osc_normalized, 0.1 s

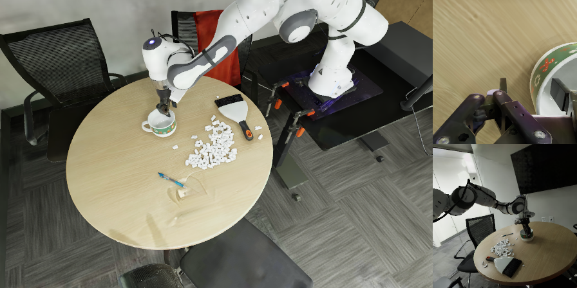R 736 -160 77, -4 1 -100, 77 64 -3, 55. Camera 864 583 897, -24 -50 -83, -90 43 0

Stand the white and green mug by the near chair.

[-0.002, -0.001, 0.001, 0.000, 0.000, 0.000, -0.26]
